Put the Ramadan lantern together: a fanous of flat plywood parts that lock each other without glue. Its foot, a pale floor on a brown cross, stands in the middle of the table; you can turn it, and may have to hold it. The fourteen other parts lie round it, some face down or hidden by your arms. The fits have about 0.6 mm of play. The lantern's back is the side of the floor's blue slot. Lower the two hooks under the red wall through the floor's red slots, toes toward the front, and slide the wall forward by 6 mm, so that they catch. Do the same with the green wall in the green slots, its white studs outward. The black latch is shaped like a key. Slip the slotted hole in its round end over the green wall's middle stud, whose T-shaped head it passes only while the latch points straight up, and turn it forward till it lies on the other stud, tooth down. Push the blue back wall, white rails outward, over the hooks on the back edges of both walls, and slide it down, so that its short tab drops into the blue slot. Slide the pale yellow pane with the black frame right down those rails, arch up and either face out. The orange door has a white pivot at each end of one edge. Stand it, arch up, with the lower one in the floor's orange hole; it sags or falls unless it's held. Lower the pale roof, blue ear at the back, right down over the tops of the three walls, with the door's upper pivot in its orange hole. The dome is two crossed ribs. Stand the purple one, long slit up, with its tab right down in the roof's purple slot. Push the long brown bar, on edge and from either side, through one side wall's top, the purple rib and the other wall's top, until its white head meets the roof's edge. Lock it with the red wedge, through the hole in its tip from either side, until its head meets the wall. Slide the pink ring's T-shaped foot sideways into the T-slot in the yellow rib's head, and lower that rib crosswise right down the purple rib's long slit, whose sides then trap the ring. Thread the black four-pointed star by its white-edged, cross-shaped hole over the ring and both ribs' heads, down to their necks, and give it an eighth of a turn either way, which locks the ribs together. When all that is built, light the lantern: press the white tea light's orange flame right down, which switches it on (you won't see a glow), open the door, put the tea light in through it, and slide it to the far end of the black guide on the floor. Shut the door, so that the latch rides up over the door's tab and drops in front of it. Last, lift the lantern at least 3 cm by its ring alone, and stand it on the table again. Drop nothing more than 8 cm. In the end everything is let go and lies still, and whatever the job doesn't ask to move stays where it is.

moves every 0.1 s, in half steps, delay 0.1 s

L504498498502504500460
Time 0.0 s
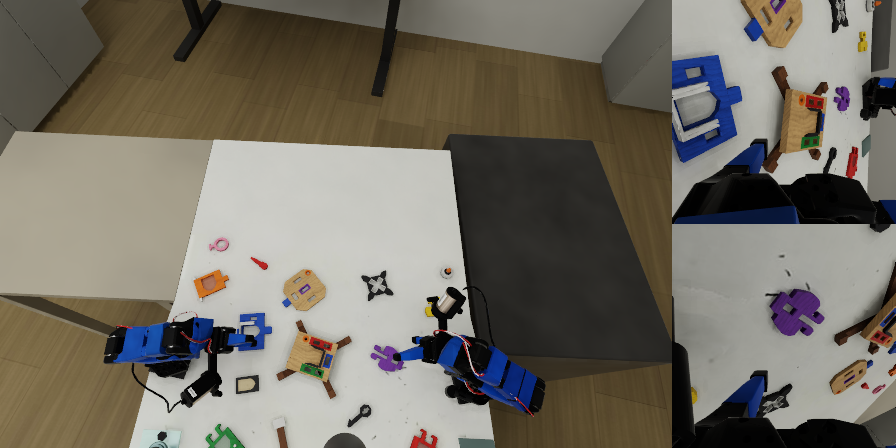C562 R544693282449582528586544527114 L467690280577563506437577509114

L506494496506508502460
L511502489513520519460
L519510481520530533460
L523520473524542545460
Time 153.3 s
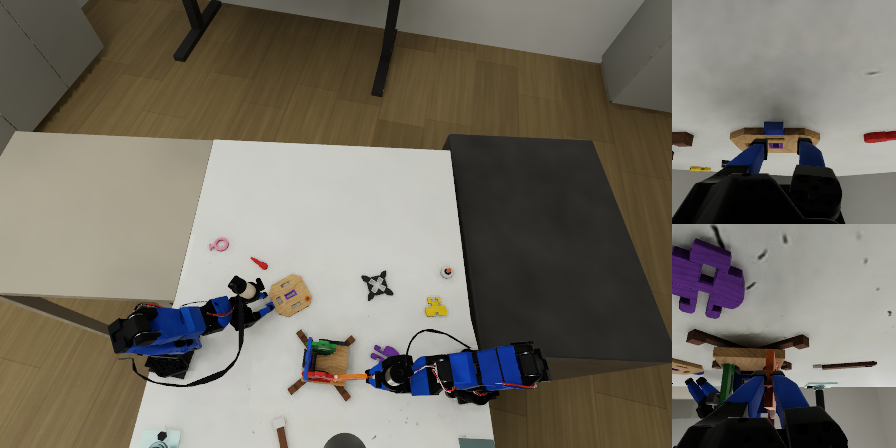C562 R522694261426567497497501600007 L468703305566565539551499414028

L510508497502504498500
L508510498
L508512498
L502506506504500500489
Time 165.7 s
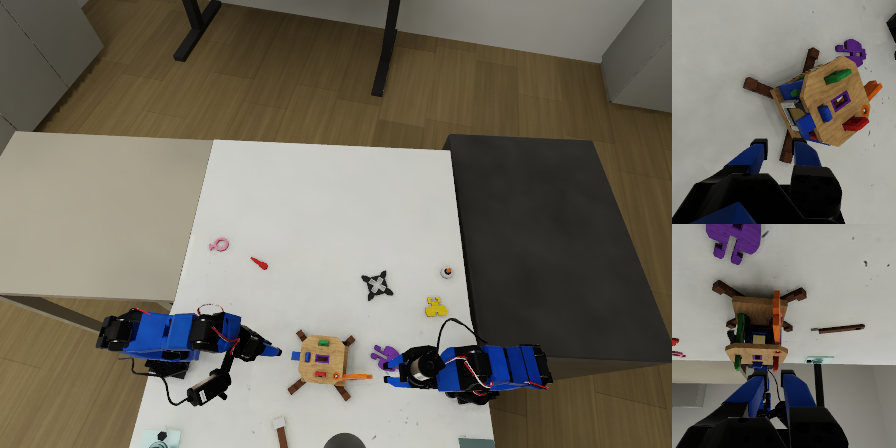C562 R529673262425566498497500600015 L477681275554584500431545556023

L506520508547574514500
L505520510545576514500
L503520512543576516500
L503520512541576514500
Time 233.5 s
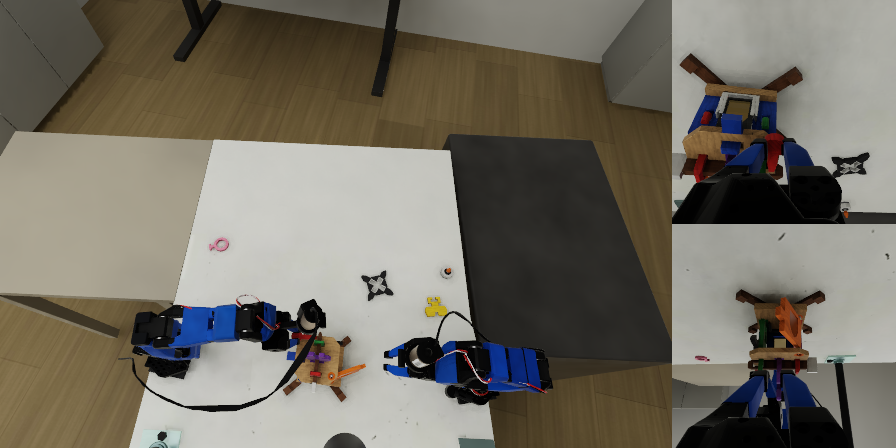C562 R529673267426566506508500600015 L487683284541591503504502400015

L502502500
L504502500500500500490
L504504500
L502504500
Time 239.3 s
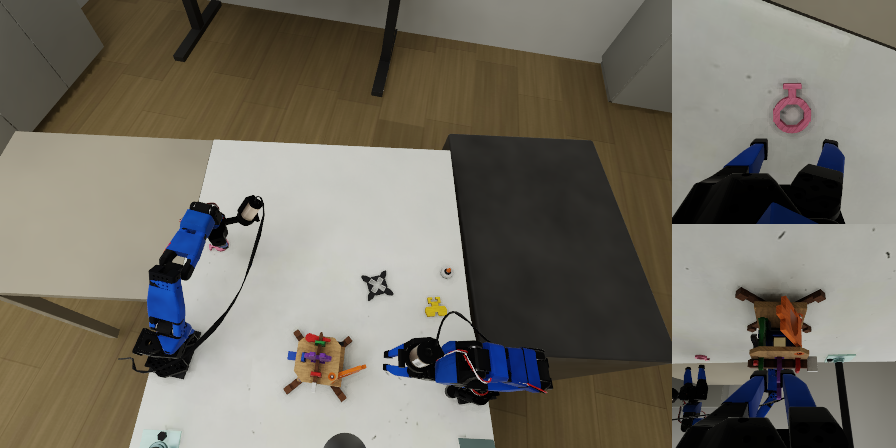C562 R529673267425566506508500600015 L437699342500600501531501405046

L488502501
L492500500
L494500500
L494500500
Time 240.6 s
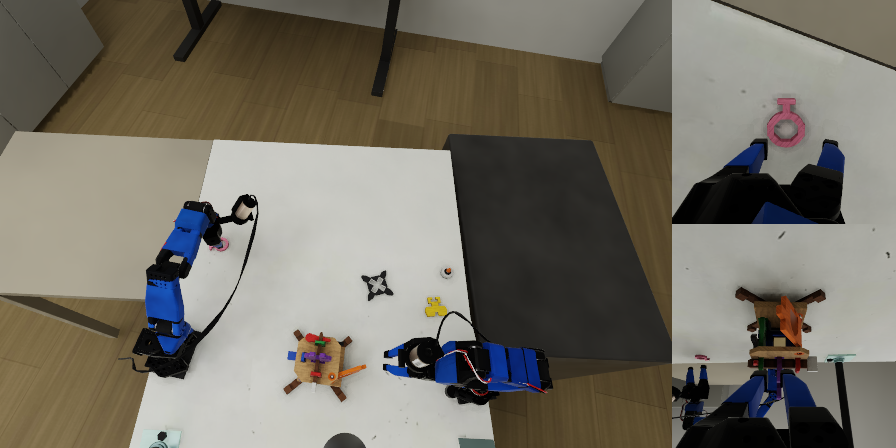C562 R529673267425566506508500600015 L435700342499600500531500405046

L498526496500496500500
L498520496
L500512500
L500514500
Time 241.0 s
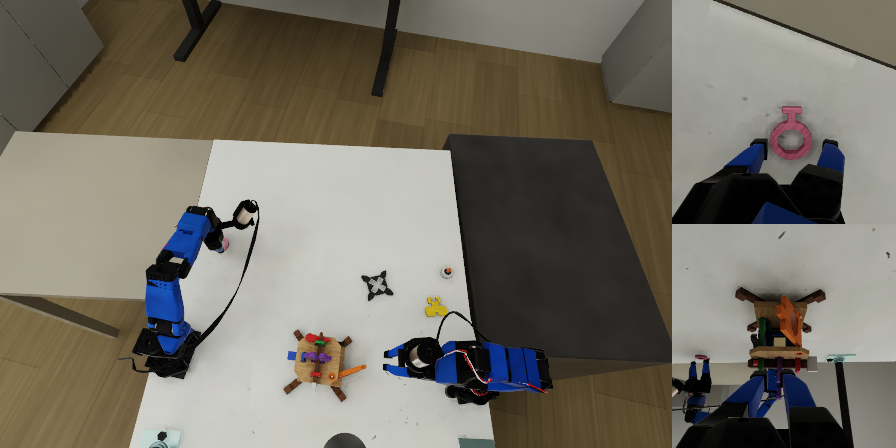C562 R529673267425566506508500600015 L434705341499600498531499405046

L500516500500498500500
L500516500
L500518502
L498512504500500500490
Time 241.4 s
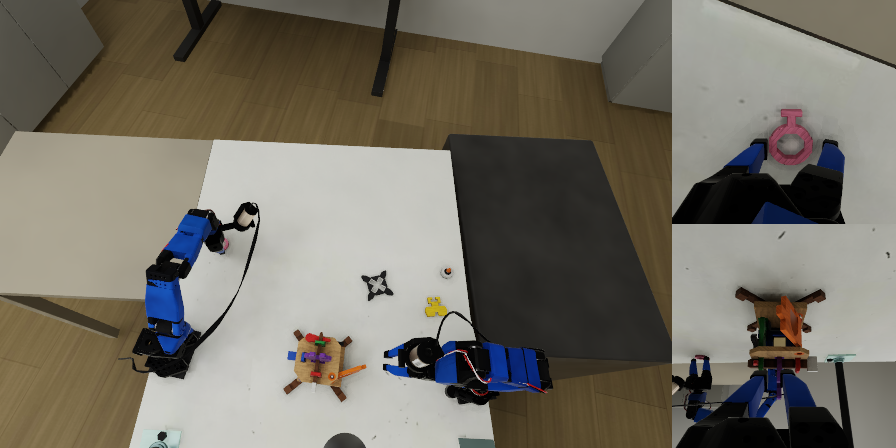C562 R529673267425566506508500600015 L434707341499600500531500405046

L499504510500500500490
L498502508500500500460
L500502502498500500462
L500504498498500500467
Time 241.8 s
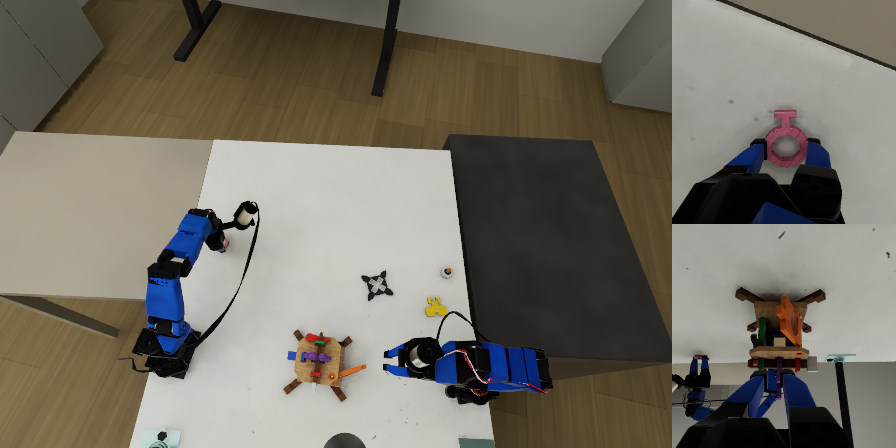C562 R529673267425566506508500600015 L434707343500600501532501405034

L500504498498500500467
L500502500498500500467
hold
hold
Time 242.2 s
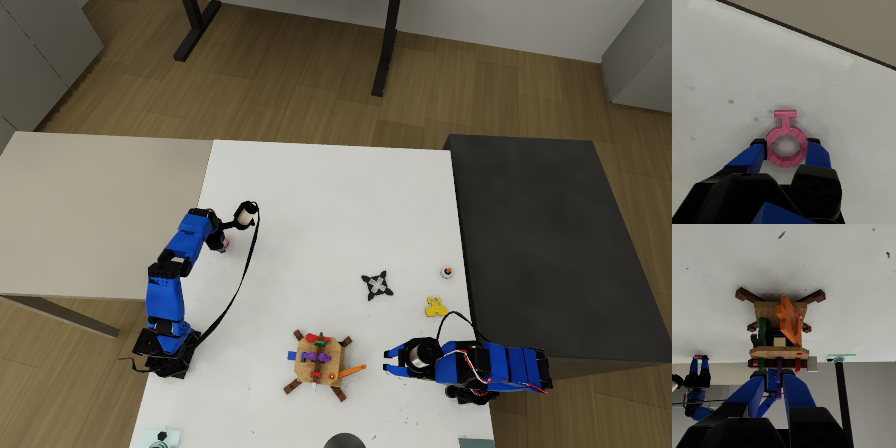C562 R529673267425566506508500600015 L434707343500600501532501405034

hold
hold
L500492502502500500490
L500482506504500500490
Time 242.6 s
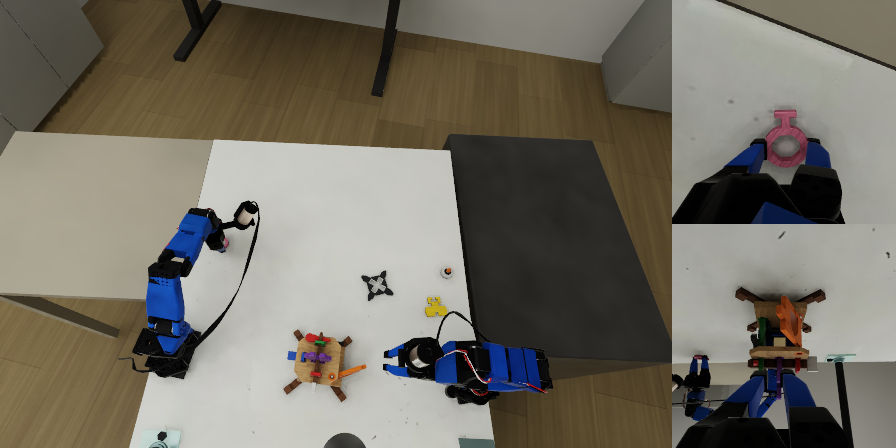C562 R529673267425566506508500600015 L434707343500600501532501405034

L512464501506502500490
L522448501512502497490
L554440493526506493490
L583444480533510488490
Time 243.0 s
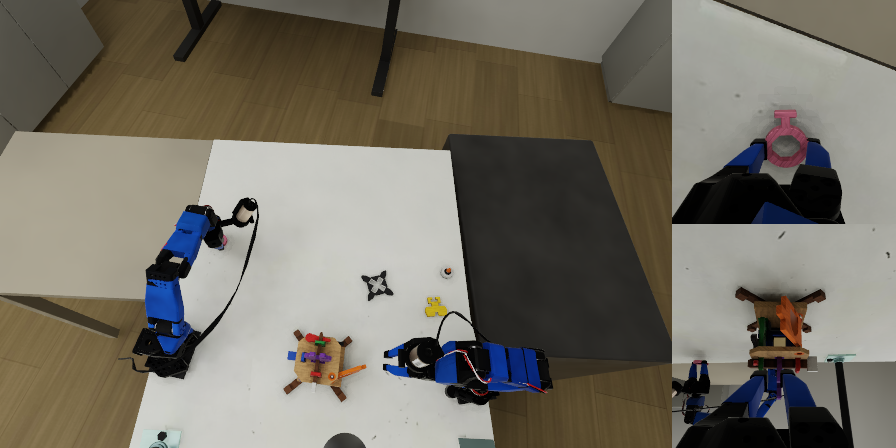C562 R529673267425566506508500600015 L436702342500600503531503405034

L600446463539514480490
L604444452541514472490
L593450447534516470490
L579456448528514468490
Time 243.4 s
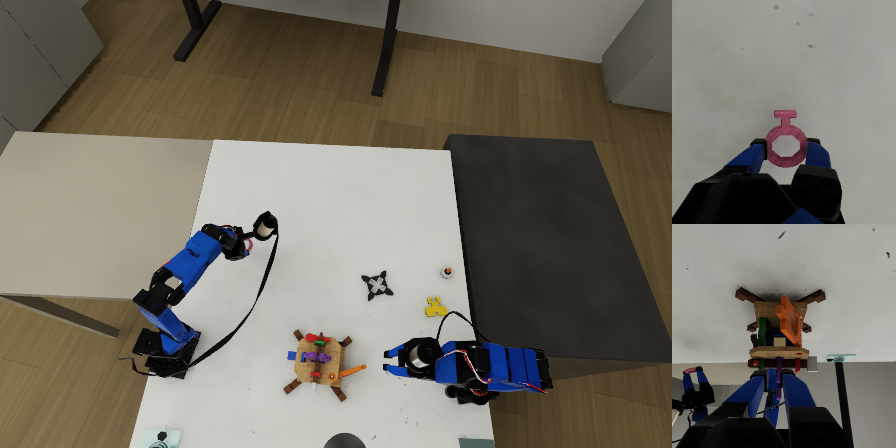C562 R529673267425566506508500600015 L455692334515595527524523406034

L552470461519510475490
L533478472511508483490
L515486487505502490490
L510488495506502494490
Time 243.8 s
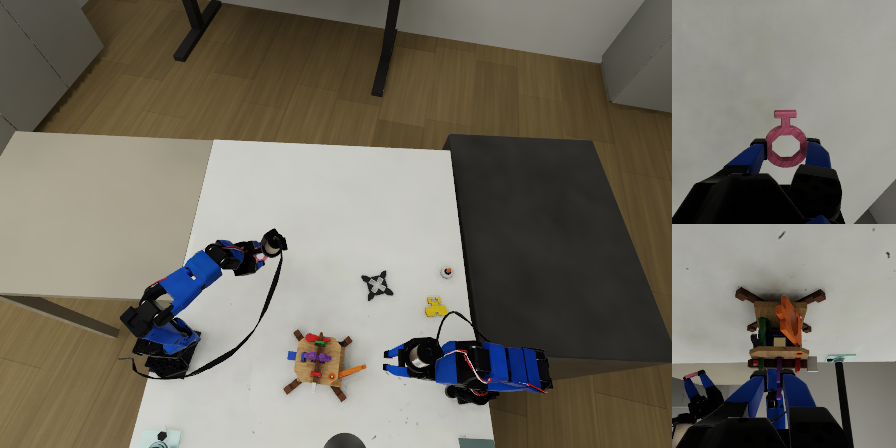C562 R529673267425566506508500600015 L464687327529589535521529407034

L506492498504500494490
L508492498504500494490
L508492500
L506490500
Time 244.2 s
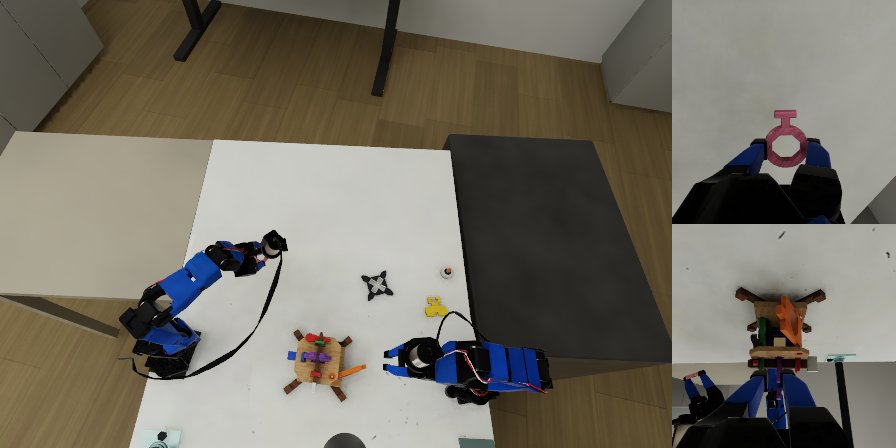C562 R529673267425566506508500600015 L465687327530589535522530407034

L504492500
L504496500
hold
hold
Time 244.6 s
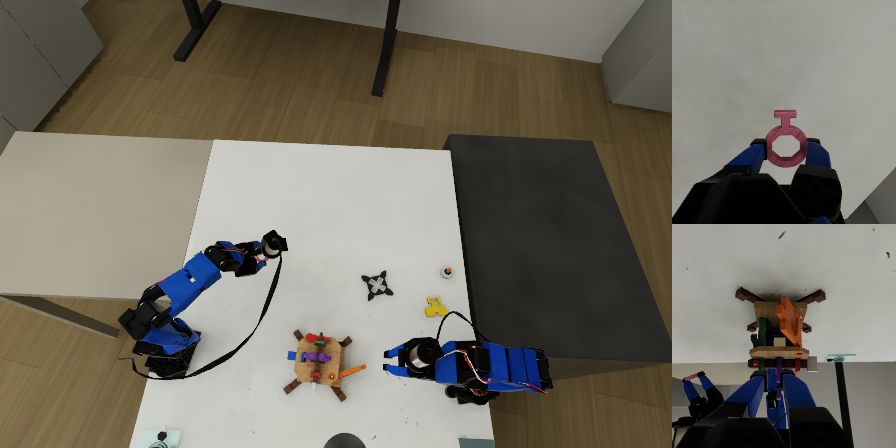C562 R529673267425566506508500600015 L465686327531588536522530407034

hold
hold
R502504506498506496526 L504498494
R503510514495512490526 L507498490502502496490
R511524548493534478517 L530484466507508482490
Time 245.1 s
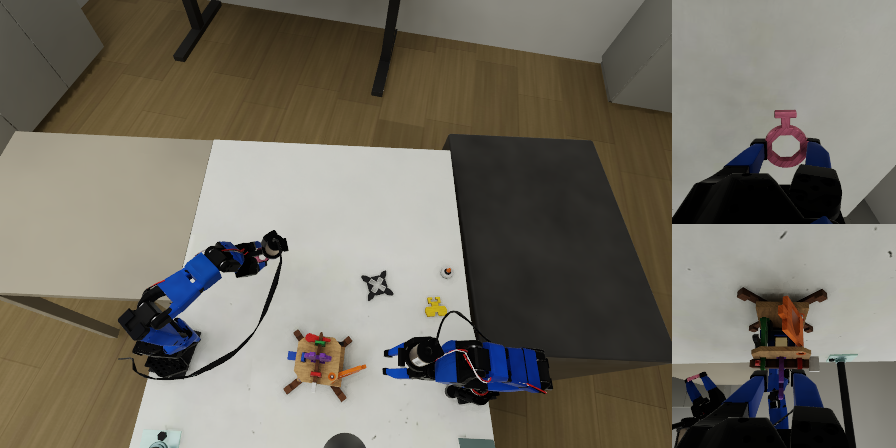C562 R529673268426567507510500599030 L466686326532587537522531407034

R518536575488552469500 L547470445510514469490
R535542590480566465500 L556460423510520459490
R549546598474576461500 L555458409505522452490
R563548591470578464500 L549456399499526448490
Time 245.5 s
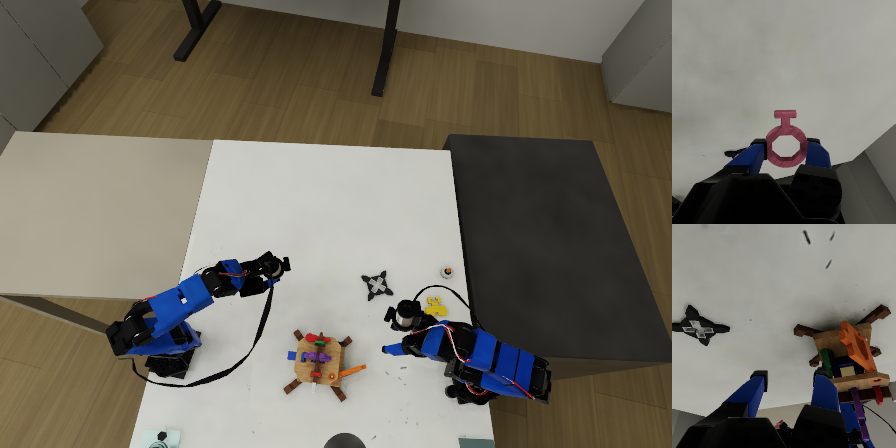C562 R534681285451583525550504586040 L476679313557573537521531407034

R572548582466576468500 L541458396493528446490
R584548570462576472500 L528458394485530447490
R591548559459578476500 L518458393479534451490
R584542542461570482500 L503464402476534461490
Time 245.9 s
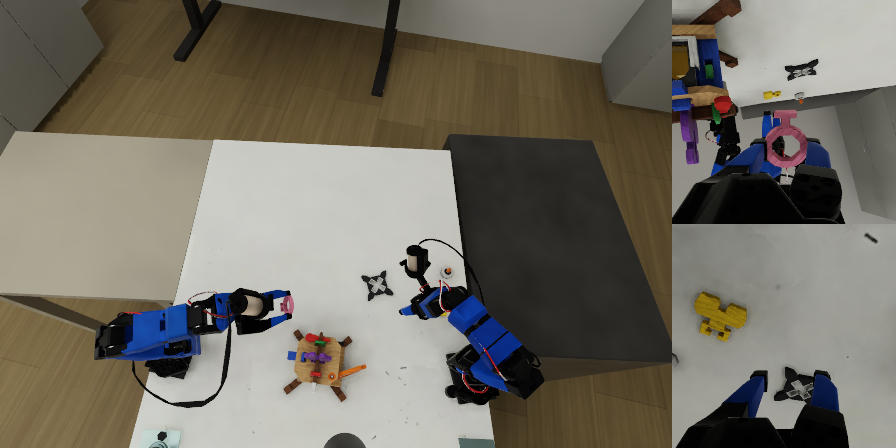C562 R551692302487597519590504543040 L484669291588545517511516402034

R578536528463562488500 L489474410475532473490
R549522513478538493500 L467502444482520509490
R522510505490518499500 L447526475494510540490
R506502502496506500500 L444534493501504550490
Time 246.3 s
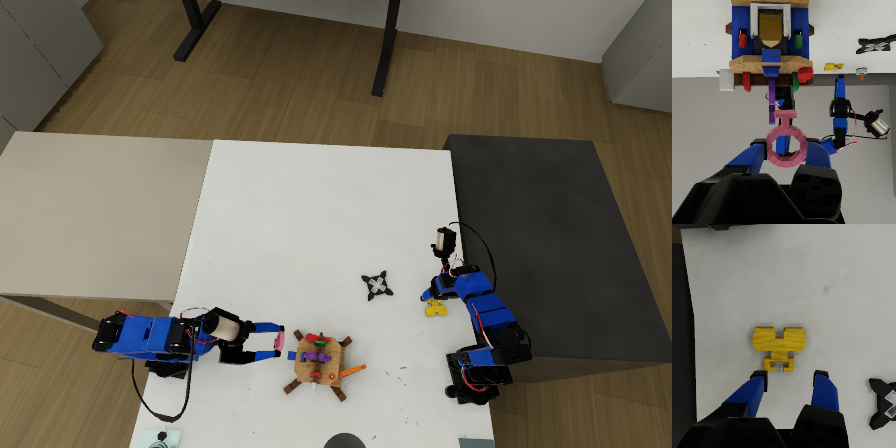C562 R564699307498600500600502507040 L480667276591542495494501400034

L446532501503502550490
L466524502502500536490
L486512501501500518490
L494506500500500508490
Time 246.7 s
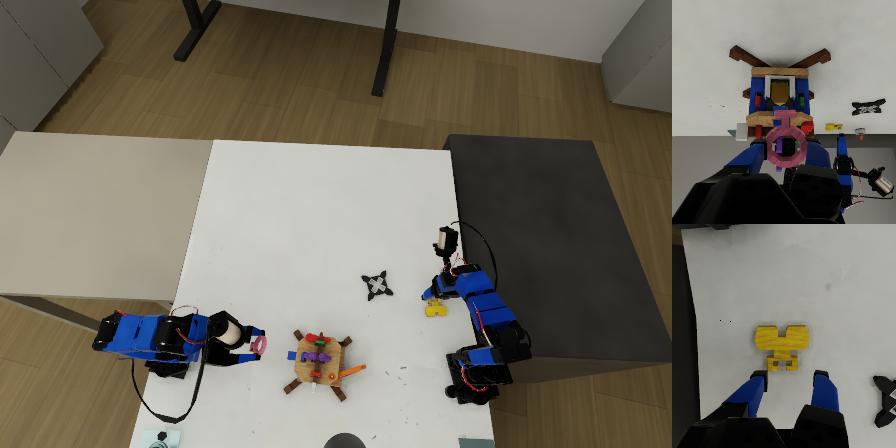C562 R565699308499600499600501505040 L471673275575565494493500400034

L496502500
hold
hold
R502506498500498500500
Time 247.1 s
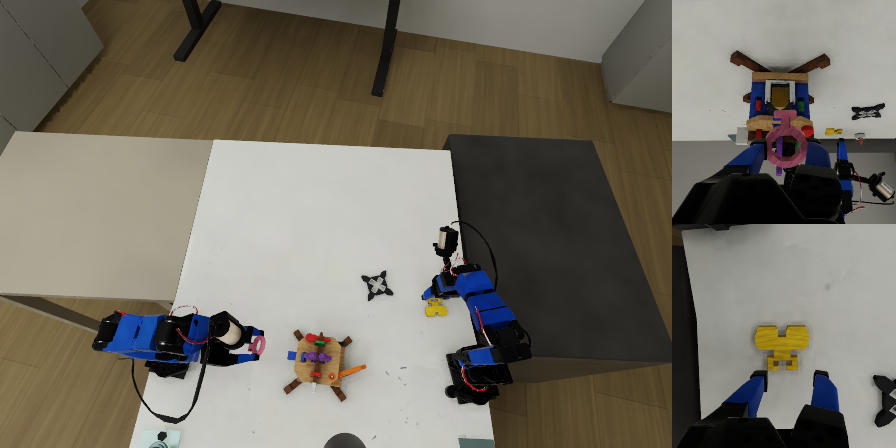C562 R565699308499600499600501505040 L471674275574567494493500400034

R502512496500496500500
R504522496
R506528500
R504522500
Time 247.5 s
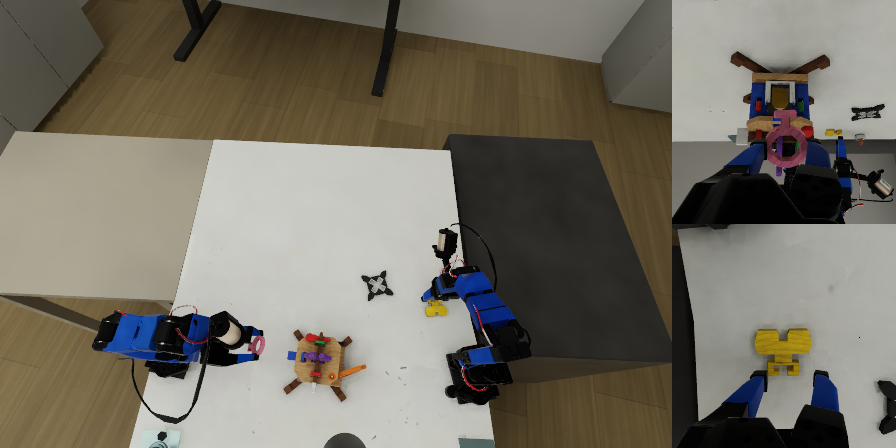C562 R565702308499600499600501505040 L470674276574567494493500400034

R502514498
R502512500
R502514500
R502516498
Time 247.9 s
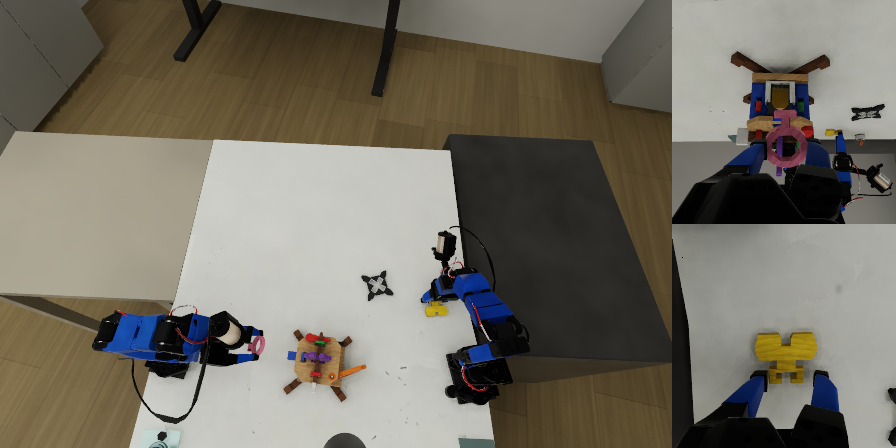C562 R565705308499600499600501505040 L470674275574567494493500400034

R502518498
R492512500500498500491
R484504503502498500491
R488502501502498500463
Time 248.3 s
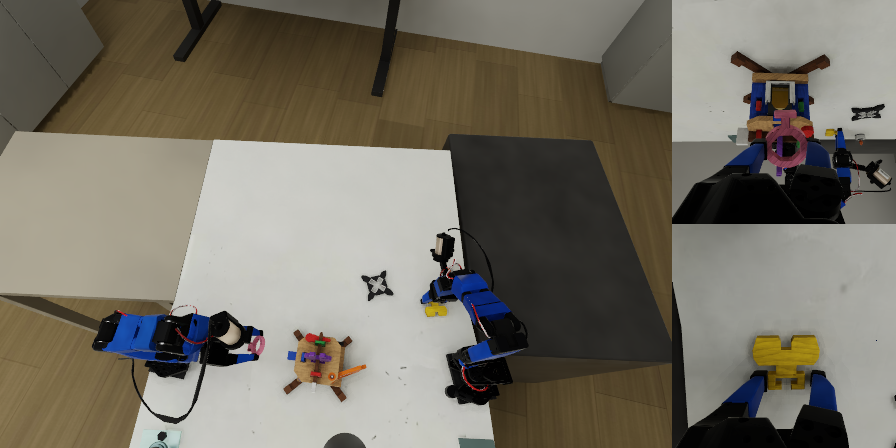C562 R565707308499600499600501506036 L470674275574567494493500400034

R496502498500500500467
R500504496498500500472
R500504496500498500472
R500504496500498500472
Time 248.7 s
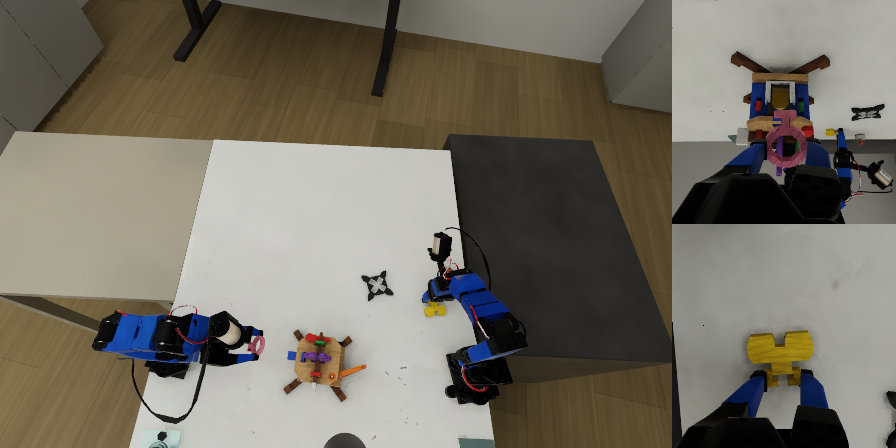C562 R564707308498600501600502506029 L470674275574567494493500400034

R500504496
R500504496
hold
hold
R500494500
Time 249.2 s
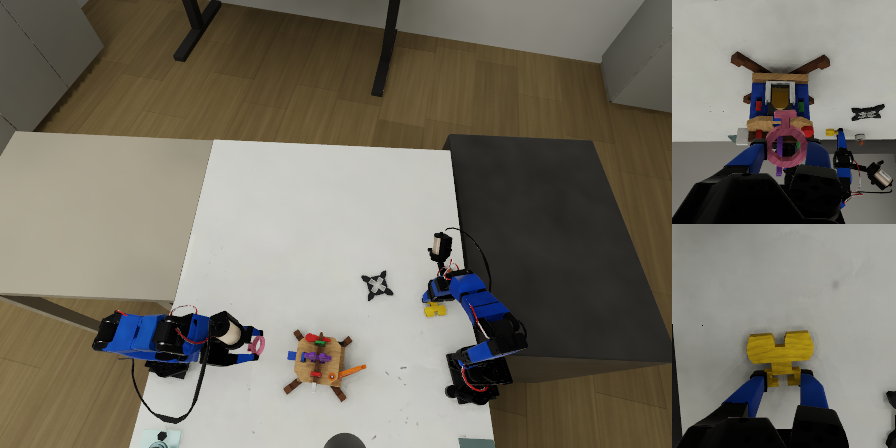C562 R564707308498600501600502506029 L470674275574567494493500400034

R500488500502500500490
R496474500504496502490
R494462500506494502490
R492468504508494502490
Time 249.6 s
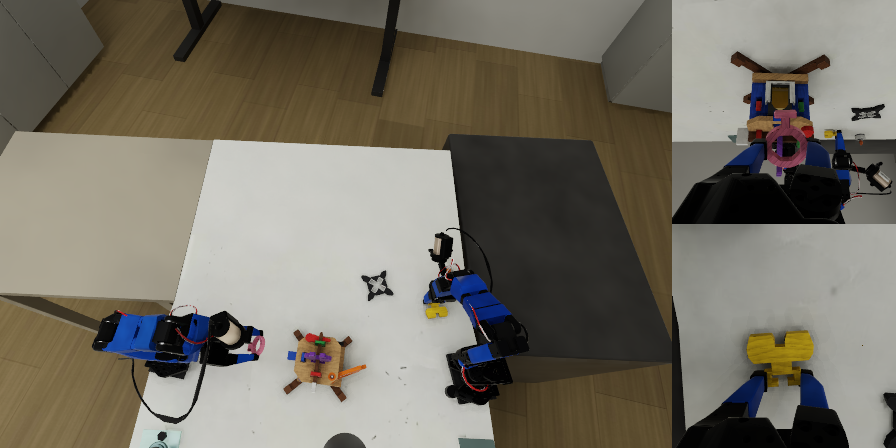C562 R564705307498600500600502506029 L470674275574567494493500400034

R494478506506494502490
R496486504
R496490506
R496492506
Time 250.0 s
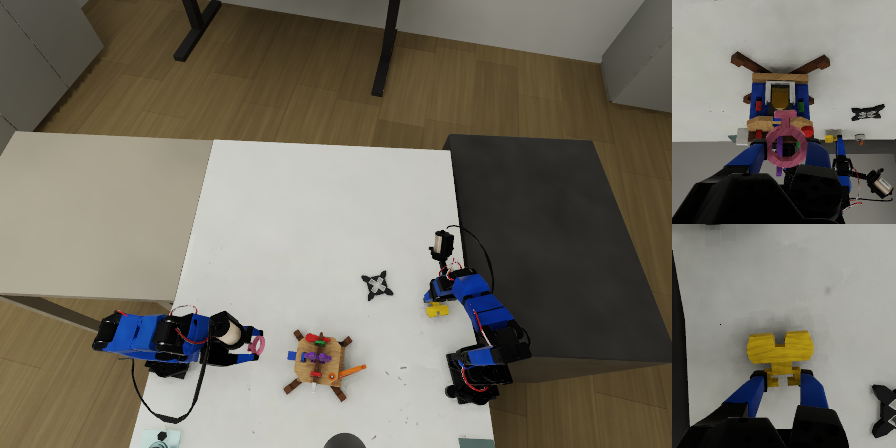C562 R563702307498600501600502508029 L470674275574567494493500400034

R496492506
R496492504
R496492504
R498494504
